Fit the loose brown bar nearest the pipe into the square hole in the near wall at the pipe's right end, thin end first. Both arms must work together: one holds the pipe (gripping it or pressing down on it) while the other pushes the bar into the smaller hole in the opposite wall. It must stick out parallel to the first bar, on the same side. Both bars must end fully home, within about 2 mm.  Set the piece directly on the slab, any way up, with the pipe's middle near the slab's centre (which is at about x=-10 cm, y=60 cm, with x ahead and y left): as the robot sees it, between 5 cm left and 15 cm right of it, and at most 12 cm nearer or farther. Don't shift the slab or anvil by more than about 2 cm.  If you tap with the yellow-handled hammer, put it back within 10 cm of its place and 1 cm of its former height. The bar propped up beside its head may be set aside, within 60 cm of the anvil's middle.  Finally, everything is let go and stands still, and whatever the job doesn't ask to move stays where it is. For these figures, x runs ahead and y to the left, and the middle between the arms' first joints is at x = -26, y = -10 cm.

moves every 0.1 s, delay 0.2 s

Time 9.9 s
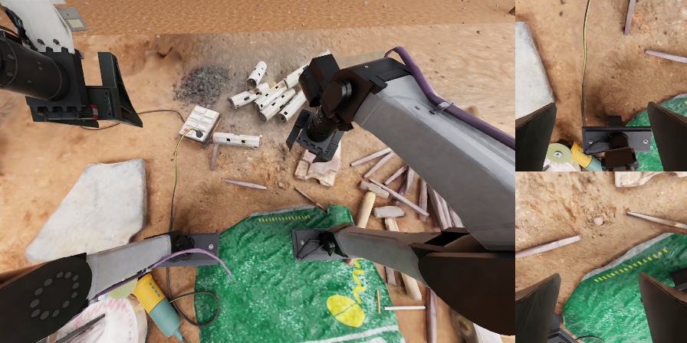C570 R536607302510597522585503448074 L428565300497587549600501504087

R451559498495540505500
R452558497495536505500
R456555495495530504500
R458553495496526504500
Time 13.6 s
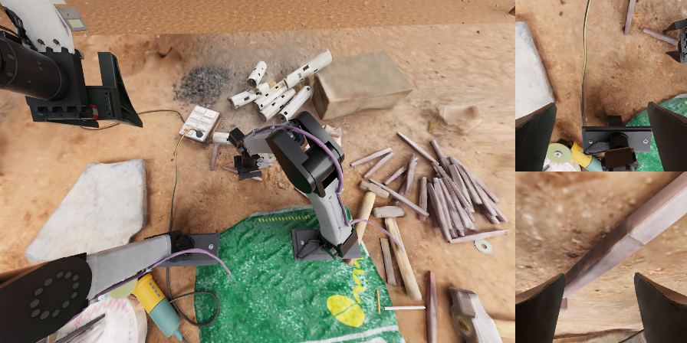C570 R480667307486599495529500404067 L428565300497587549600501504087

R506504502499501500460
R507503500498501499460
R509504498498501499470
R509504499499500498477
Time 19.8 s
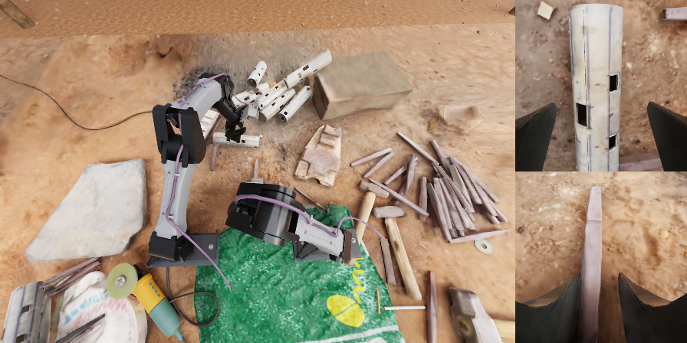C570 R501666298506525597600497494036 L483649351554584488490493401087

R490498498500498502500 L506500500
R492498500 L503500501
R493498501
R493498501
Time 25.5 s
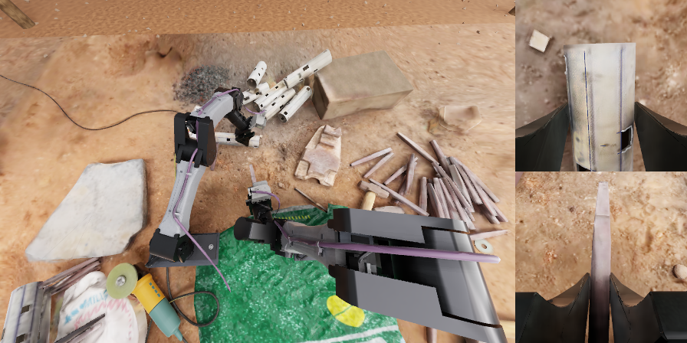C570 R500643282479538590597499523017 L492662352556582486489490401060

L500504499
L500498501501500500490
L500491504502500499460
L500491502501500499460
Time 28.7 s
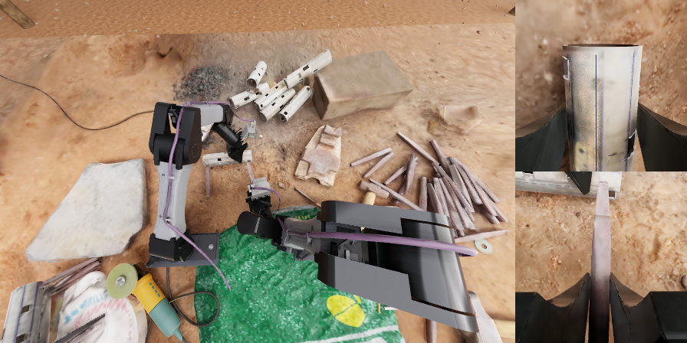C570 R499644284474538589596502527017 L483665328557578474514459410060

R502505501 L475541483495502510490
R501503501 L475541483495502510490
L475540483495502510490
L475540483495502510490
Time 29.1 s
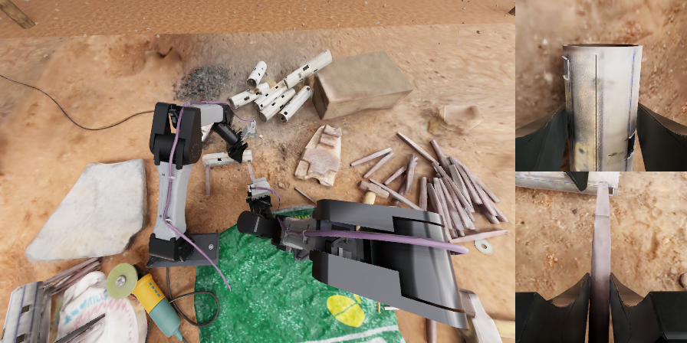C570 R500646284475539589596500527017 L483665328557578474514459410060

L475540483495502510490
L475541483495502510490
R498502499501501500490 L483529488496503507490
R497504497502502500490 L491518493498503505490
R494506494504504501490 L496505500501501502490
R490504494507506503490 L502492507504500498490
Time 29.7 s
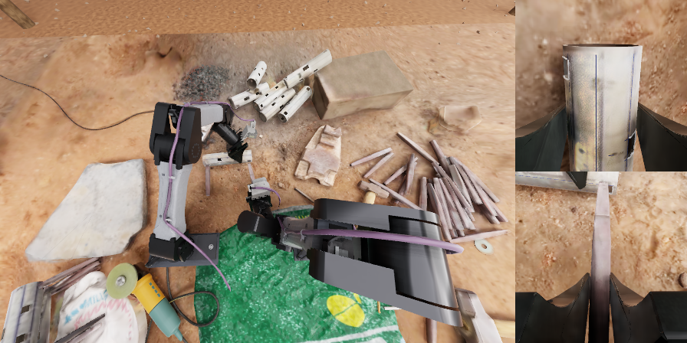C570 R500647284476539589596499527017 L483665328557578474514459410060

R485503492508507505490 L501488513507505498490
R485502493509508506490 L501483518510509498490
R489500495509509506490 L499486523512514498490
R493499496508508505490 L498493524514516499490
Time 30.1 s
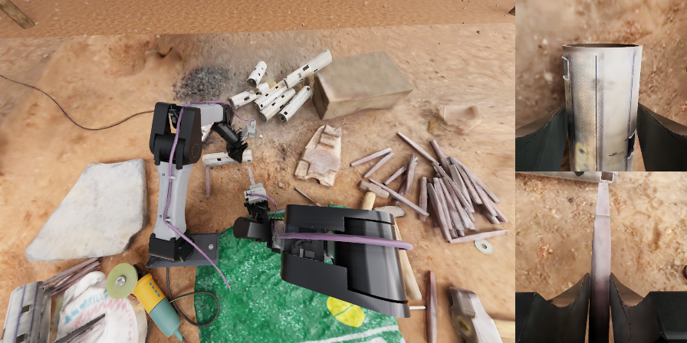C570 R498651282479537591597495525017 L483664329557578473513460409060

R496496501507507505490 L494512516510515501490
R498495504506505505490 L488529505504512505490
R499496505505504503490 L485539491497508507490
R500497505504503501490 L483546483493507508490
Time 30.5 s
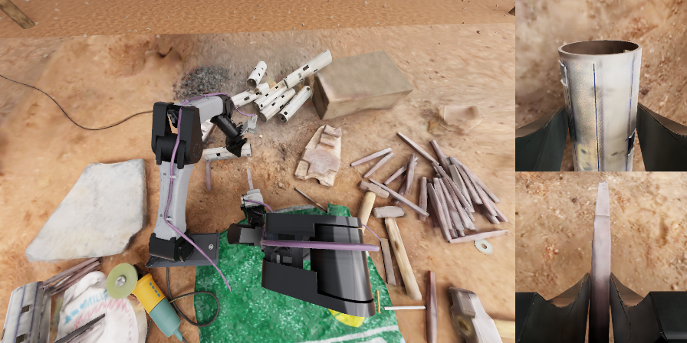C570 R496653281482532593598497520017 L483660333554580473504466406060

R501497504503502500490 L479545480490505509490
R501496505503502500490 L476544477488502510490
R502497504503503499490 L477543477489502509490
R503498503503502498490 L477543478490502509490
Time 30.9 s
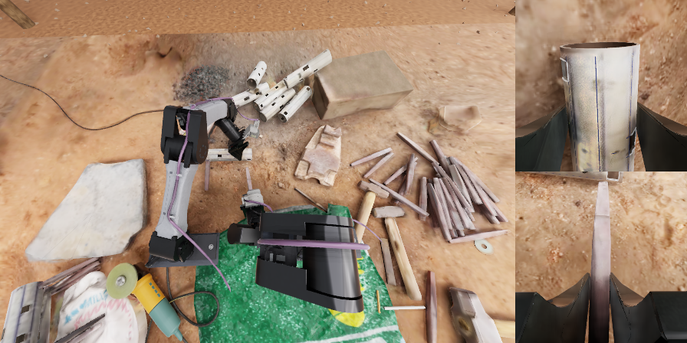C570 R495653281481530593598500519017 L483665332551579468502461408060

R502498502503502499490 L477542477490502509490
R502497502503502499490 L477543477491502509490
R502496502502502500490 L477543477491502509490
R500496502 L477543477491502509490
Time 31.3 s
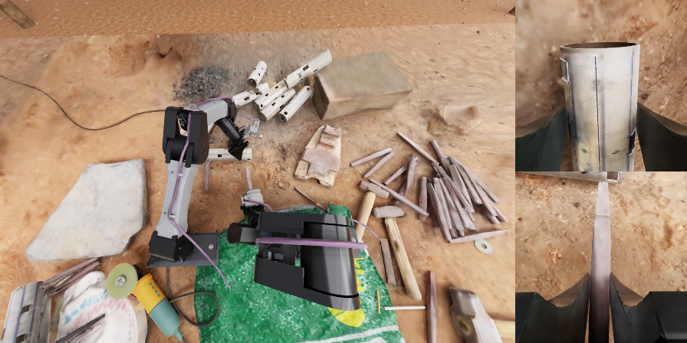C570 R495654282482530594598499519017 L483665332551579467502461408060

R499497501 L477543477491502509490
R499498501 L477542477491502509490
L477543477491502509490
L477543477491502509490
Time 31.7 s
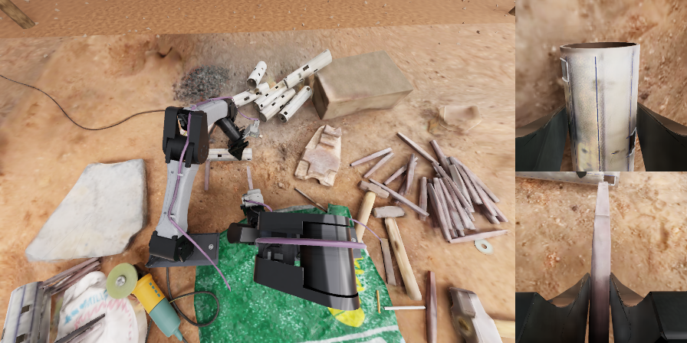C570 R496653282483529594598498518017 L483665332551579467502461408060

L477543477491502509490
L477544477490503510490
L476545476488503510490
L475547476487503510490
L474550475486503511490
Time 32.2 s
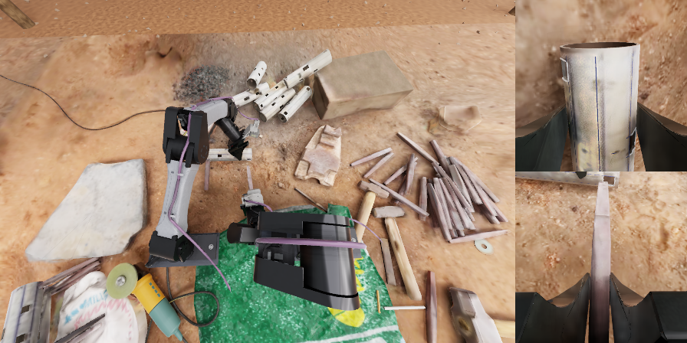C570 R496653282484528594598498518017 L483665332551579466502460408060

L473552474486504511490
L472554473485504511490
L472555473486505512490
L471556472486505512490
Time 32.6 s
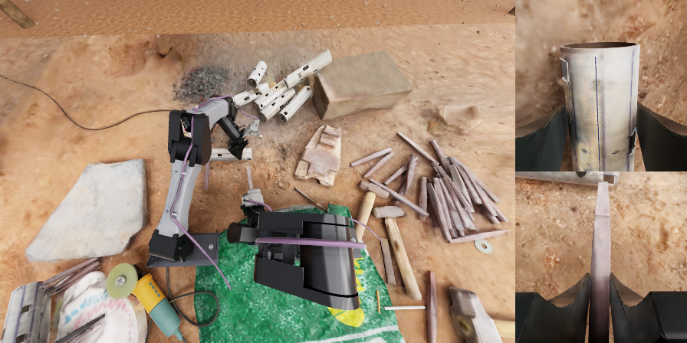C570 R496653282484528594598498518017 L483665332551577462502455411060

L471556472487505512490
L471556472489505512490
L471556471489505512490
L471556470489505512490
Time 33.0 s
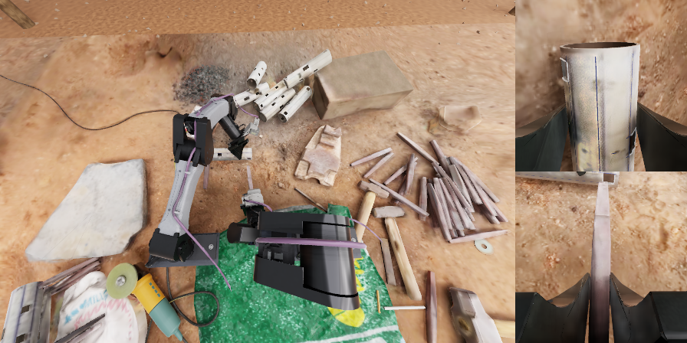C570 R496653282484528594598498518017 L483664332551576460502452412060

L471556470488505512490
L471556470488505512490
L471556471489505512490
L471556471489505512490
L471556470489505512490
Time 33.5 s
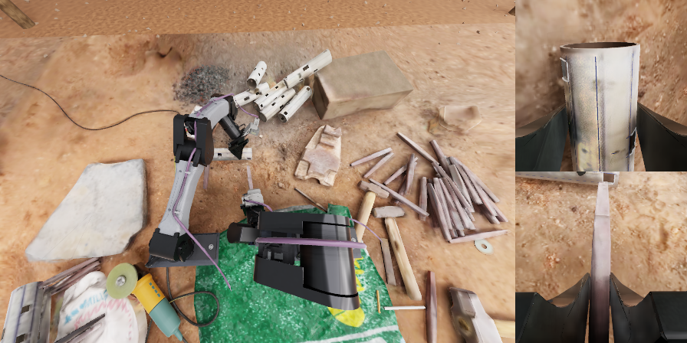C570 R496653282484528594598498518017 L483664332551576460502452412060

R500503502 L471556470489505512490
R501506504 L471556470489505512490
R503513509 L471556470489505512490
R507524512499498497490 L471556470489505512490
R512529510498497493490 L471556470489505512490
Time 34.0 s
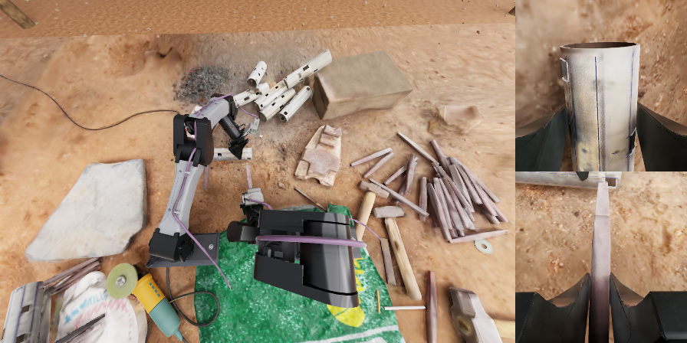C570 R494652284483527595599503517017 L483664332551576460502452412060

R514528506497496490490 L471556470489505512490
R510520502497496491490 L471556470489505512490
R506515501497497494490 L471556470489505512490
R504513501498498495490 L471556470489505512490
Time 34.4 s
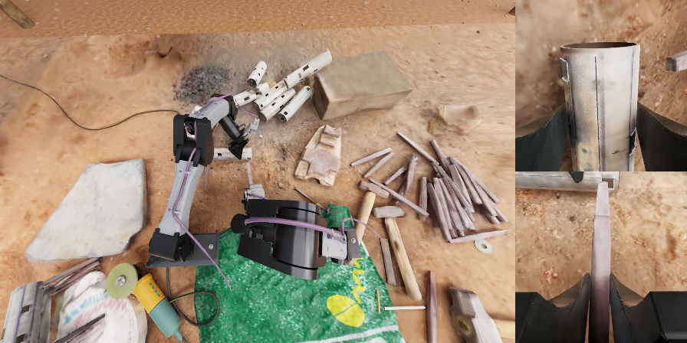C570 R495657288484527595599503516017 L483664332551576460502452412060

R503512502498499496490 L471556470489505512490
R502511502499499497490 L471556470489505512490
R499510502 L471556470489505512490
R499510502 L471556470489505512490
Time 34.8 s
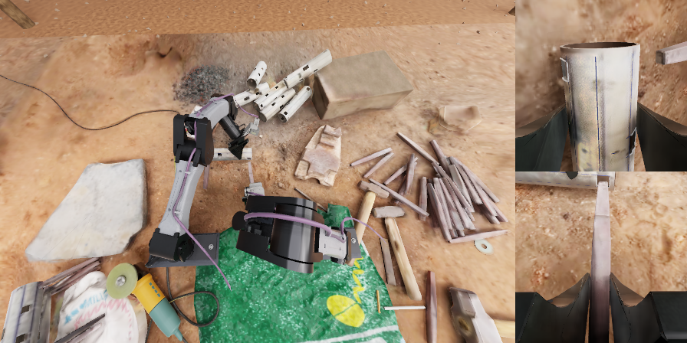C570 R496657290485528595599500516017 L483664332551576460502452412060

R499510502499499498490 L471556470489505512490
R499509501 L471556470489505512490
R499510500 L471556470489505512490
R500510500 L471556470489505512490
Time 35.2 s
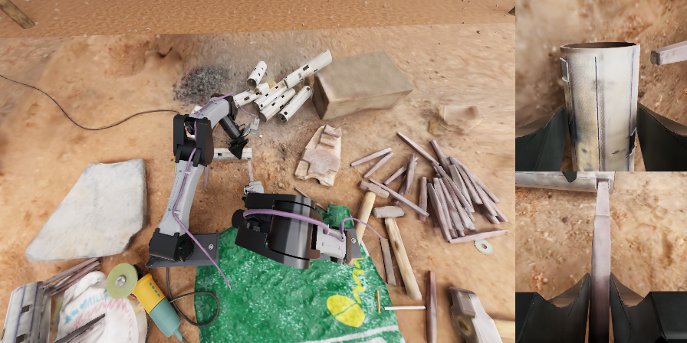C570 R496658291486527595599500515017 L483664332551576460502452412060

R501510499 L471556470489505512490
R501509498 L471556470489505512490
R500509498 L471556470489505512490
R500509498 L471556470489505512490
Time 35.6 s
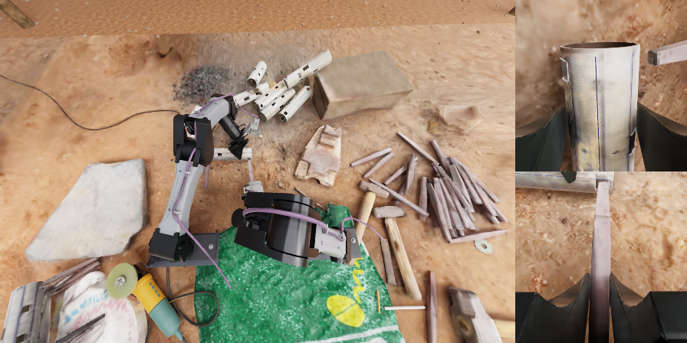C570 R496658291486527595599500515017 L483664332551576460502452412060

R500508498 L471556470489505512490
R499504499 L471556470489505512490
L471556470489505512490
L471556470489505512490
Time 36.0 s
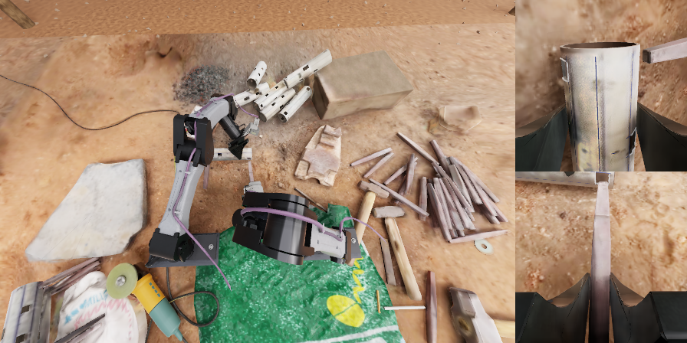C570 R496660291485528595599498516017 L483664332551576460502452412060

L471556470489505512490
L471556470489505512490
L471556470489505512490
R500501503500502500490 L471556470489505512490
R499502505 L471556470489505512490
R499502505 L471556470489505512490
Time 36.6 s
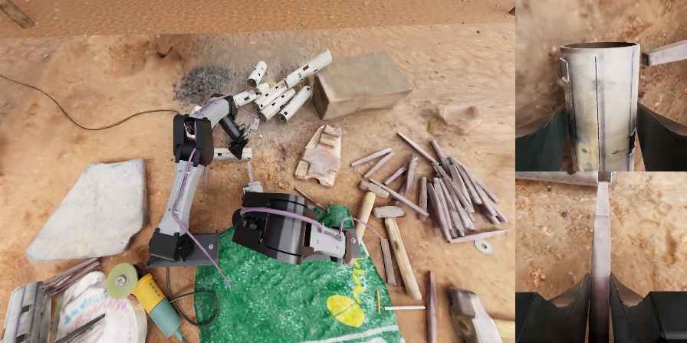C570 R496660291485528595599499516017 L483664332551576460502452412060

R501503505500503499490 L471556470489505512490
R501503506 L471556470489505512490
R500502507 L471556470489505512490
R501502508501503499490 L471556470489505512490
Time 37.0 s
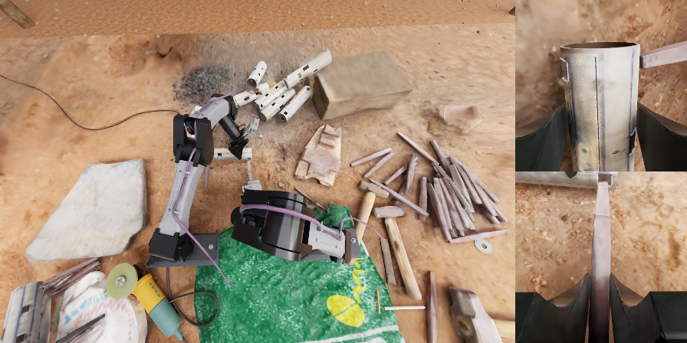C570 R495660293486528595599499515017 L483664332551576460502452412060

R500502508 L471556470489505512490
R498501507 L471556470489505512490
R499500508501502500490 L471556470489505512490
R499500508501502499490 L471556470489505512490
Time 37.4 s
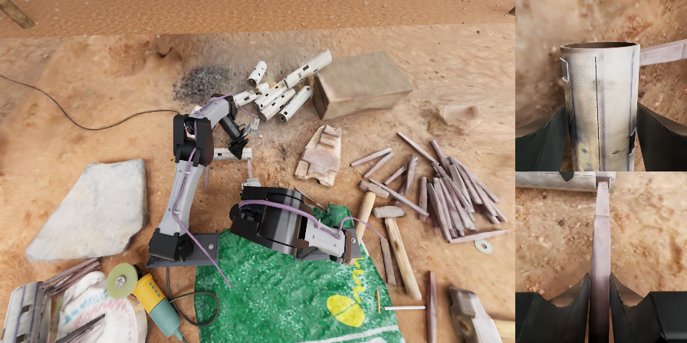C570 R495661295489528595599499512017 L483664332551576460502452412060

R498500507501502499490 L471556470489505512490
R498501507501502499490 L471556470489505512490
R499501508501502499490 L471556470489505512490
R501501508 L471556470489505512490
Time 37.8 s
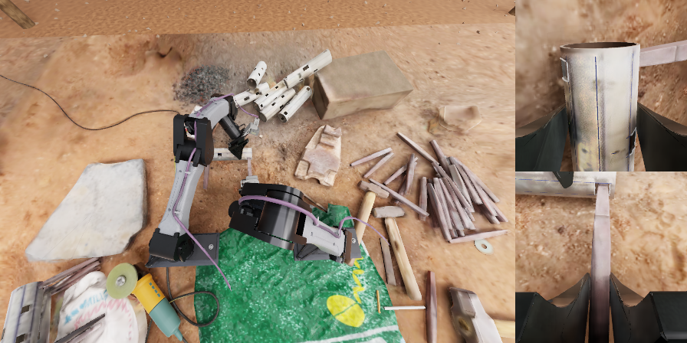C570 R493661298490527596599499510017 L483664332551576460502452412060

R500501508500503499490 L471556470489505512490
R499501508 L471556470489505512490
R498500508501502500490 L471556470489505512490
R499502507 L471556470489505512490
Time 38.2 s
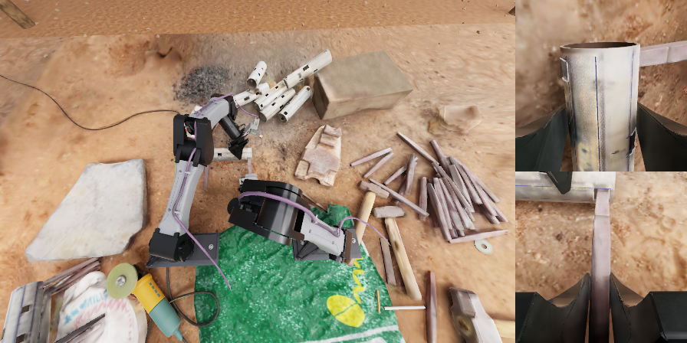C570 R493662301493526596600499508017 L483664332551576460502452412060

R499502507500502499490 L471556469489505512490
R499501507 L471556470489505512490
R499501508500502499490 L471556469489505512490
R499502508 L471556470489505512490
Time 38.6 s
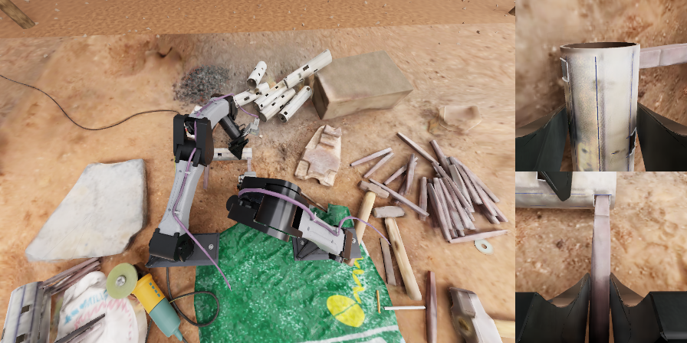C570 R492662303494525597600499506017 L483664332551576460502452412060

R499502507 L471556470489505512490
R500502507 L471556470489505512490
R499501508 L471556470489505512490
R499501507 L471556470489505512490
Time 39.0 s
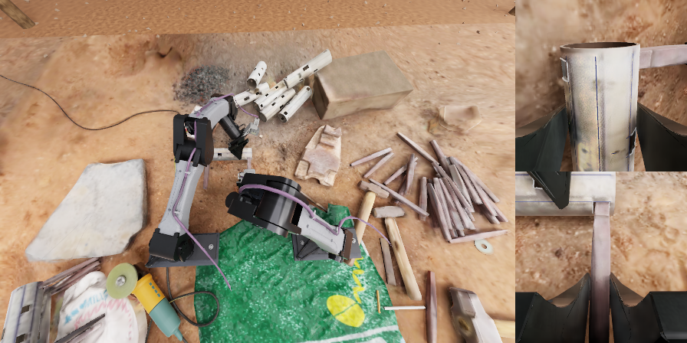C570 R492662305497525597600499504017 L483664332551576460502452412060

R499501508 L471556470489505512490
R499501508 L471556470489505512490
R500502508499500499490 L471556470489505512490
R500502509 L471556470489505512490
